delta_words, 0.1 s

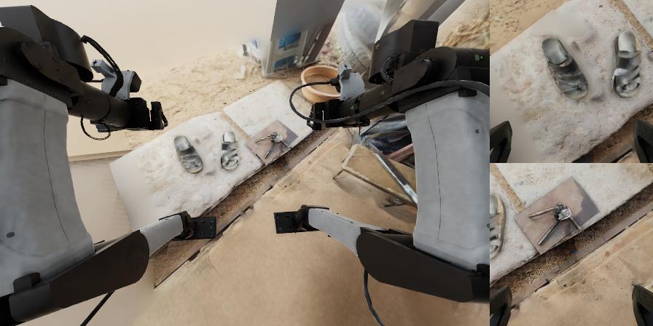R 254 320 282, -3 88 48, 99 -2 10, 98. L -267 315 256, -4 89 45, 100 1 8, 98. Camera 714, 3 92 40, 100 -3 0

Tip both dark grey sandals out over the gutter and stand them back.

R left 45 down 32 near 17 tipaway 2 cw 4 L left 15 down 40 away 29 tipnear 5 ccw 4 tipright 2
